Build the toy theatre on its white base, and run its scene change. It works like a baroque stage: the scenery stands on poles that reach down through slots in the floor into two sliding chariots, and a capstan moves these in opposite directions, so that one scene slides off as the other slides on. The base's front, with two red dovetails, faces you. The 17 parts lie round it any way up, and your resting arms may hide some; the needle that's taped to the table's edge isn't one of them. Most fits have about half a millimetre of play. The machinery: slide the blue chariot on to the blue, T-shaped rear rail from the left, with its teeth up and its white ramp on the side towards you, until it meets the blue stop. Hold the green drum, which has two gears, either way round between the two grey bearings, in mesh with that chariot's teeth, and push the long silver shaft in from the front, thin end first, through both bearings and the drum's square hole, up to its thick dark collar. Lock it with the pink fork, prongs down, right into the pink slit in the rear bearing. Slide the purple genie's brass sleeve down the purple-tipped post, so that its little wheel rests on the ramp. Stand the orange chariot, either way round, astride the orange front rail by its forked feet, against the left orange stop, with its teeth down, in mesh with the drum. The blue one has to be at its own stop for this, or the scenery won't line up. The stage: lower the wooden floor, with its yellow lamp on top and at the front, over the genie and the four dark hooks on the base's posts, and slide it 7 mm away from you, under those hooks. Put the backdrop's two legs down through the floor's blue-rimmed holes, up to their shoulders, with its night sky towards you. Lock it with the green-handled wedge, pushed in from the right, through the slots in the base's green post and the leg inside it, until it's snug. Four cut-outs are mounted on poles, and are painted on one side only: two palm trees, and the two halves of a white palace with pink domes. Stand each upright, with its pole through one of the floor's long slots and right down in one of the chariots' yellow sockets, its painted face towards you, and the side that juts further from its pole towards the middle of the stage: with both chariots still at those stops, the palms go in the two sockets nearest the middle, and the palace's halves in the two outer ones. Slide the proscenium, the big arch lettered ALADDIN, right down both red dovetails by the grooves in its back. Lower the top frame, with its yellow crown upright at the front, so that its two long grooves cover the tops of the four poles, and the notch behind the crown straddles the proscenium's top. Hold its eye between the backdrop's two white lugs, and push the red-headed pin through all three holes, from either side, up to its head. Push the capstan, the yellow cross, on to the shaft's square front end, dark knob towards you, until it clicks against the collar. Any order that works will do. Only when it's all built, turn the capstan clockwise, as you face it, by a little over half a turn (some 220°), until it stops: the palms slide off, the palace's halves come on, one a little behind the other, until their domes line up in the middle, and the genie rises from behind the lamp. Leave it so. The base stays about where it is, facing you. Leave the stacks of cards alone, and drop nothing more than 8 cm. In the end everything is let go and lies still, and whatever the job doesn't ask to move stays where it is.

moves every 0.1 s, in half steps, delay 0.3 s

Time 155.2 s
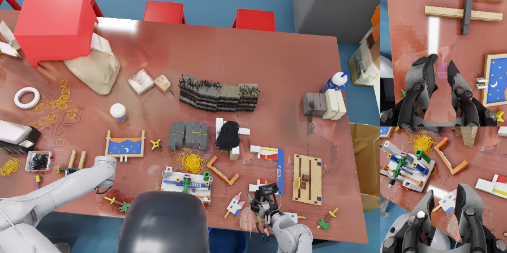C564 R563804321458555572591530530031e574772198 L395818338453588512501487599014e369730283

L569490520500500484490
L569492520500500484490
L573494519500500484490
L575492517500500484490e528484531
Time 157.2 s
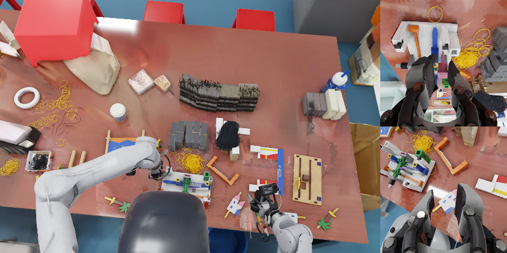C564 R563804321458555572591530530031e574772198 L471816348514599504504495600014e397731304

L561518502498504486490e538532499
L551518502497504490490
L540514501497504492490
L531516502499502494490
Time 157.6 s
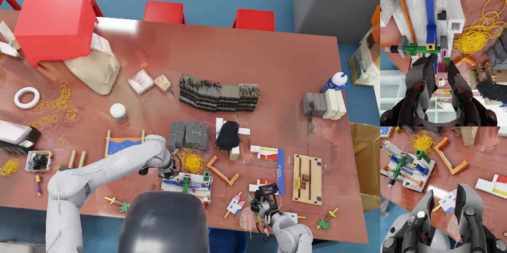C564 R563804321458555572591530530031e574772198 L485818349525597501508497600014e405735306

L520518501
L514518500500502498490
L512514500
L508514501500500498490
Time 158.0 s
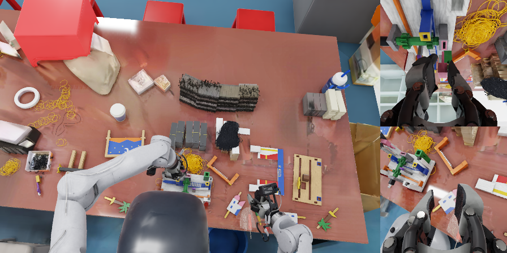C564 R563804321458555572591530530031e574772198 L493821349530595499510498599014e411738306

L510512501
L504508501
L502508502
L500512502
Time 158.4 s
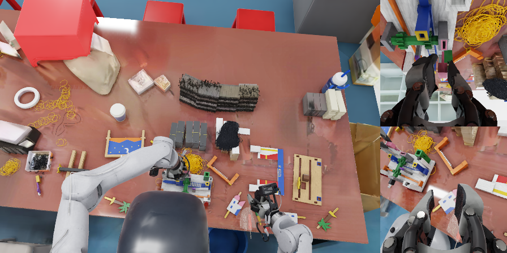C564 R563804321458555572591530530031e574772198 L496823349532595498511498599014e413740306

L498512500
L498506500
hold
hold
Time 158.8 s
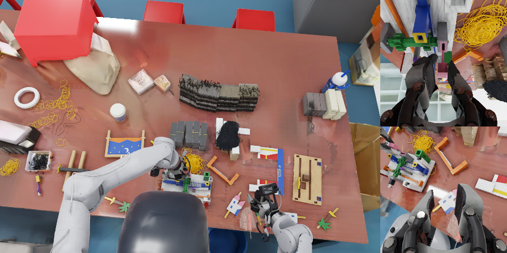C564 R563804321458555572591530530031e574772198 L496825349532595498511498599014e414741305

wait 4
L500508500
L500512500
L500514498
L500510500
L500510500
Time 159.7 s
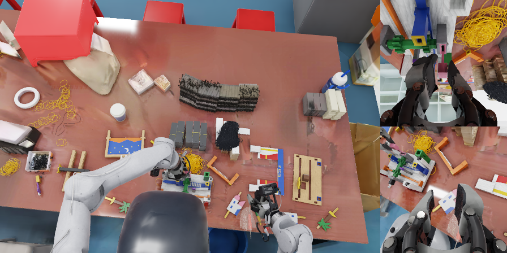C564 R563804321458555572591530530031e574772198 L496826349532595499511498599014e415741305

L500508500
L500508498
L500508498
L500510498
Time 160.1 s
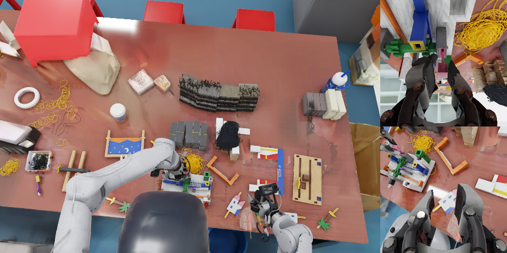C564 R563804321458555572591530530031e574772198 L496828349532595499511498599014e415742305

L498508498
L498504500
Le502492504
hold
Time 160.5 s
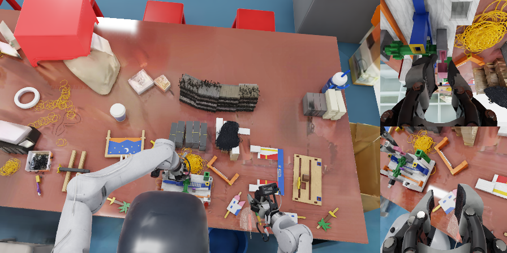C564 R563804321458555572591530530031e574772198 L496829349532595498511498599014e416742305

hold
hold
hold
L500504500
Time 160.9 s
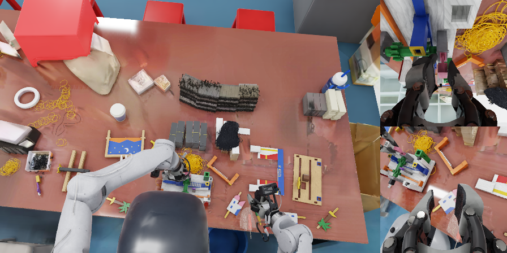C564 R563804321458555572591530530031e574772198 L496830349532595498511498599014e416742305

L500510500
L500514500
L500514500
L500512500
L500512500
L500508500
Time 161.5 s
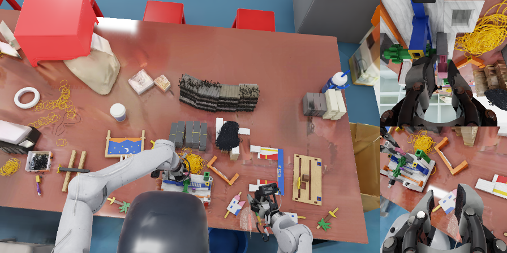C564 R563804321458555572591530530031e574772198 L496831349532595498511498599014e417742305

hold
hold
hold
L500502500500498500514
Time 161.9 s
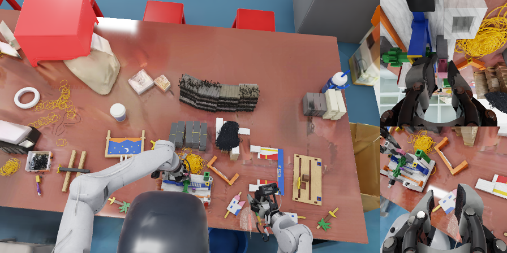C564 R563804321458555572591530530031e574772198 L496833349532595498511498599014e418743305

L500500500500498500506
hold
hold
hold
hold
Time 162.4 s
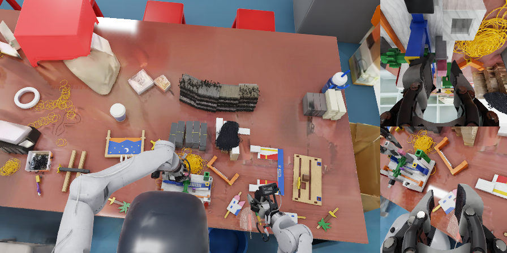C564 R563804321458555572591530530031e574772198 L496833349532595499510498599020e418743305

hold
L500492500
L502484500
L506476501
L510470503
L506480503
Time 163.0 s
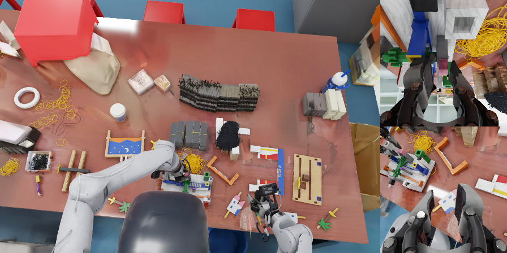C564 R563804321458555572591530530031e574772198 L496833349532595498510498599019e417743305

L502492504
hold
hold
hold
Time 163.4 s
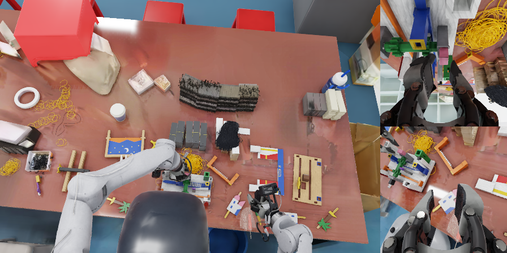C564 R563804321458555572591530530031e574772198 L497828348532595498510498599019e416741305

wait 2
R497504504496496497500 L488490500506504499517
R493506509493494493500 L475482497510506499517
R488510520490490487500 L456470489514510496511
R483514524488488483500 L446464485517514494500
R485510522490488485500 L448468486515512494500
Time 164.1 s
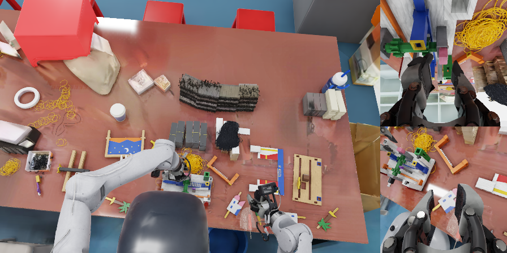C564 R563805322458558570591529531031e576772200 L496827349532595500511496599029e413740305

R485512522490488483500 L448470484517514494500
R485520526488486481500 L443468483519516494500
R481518527488486483500 L437470484520514496500
R483518528488486481500 L439472481519514494500
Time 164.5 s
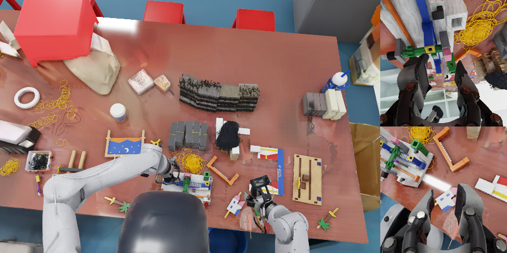C564 R560807325459567562591522535031e581773208 L486821347536593508519484597035e398737302

R483520528487486479500 L437472480519516494500
R485518528490486481500 L437478482518514496500
R483520528488486483500 L437480480520514496500e434486442
R481524529486486482500 L435480480521516493500e435486434
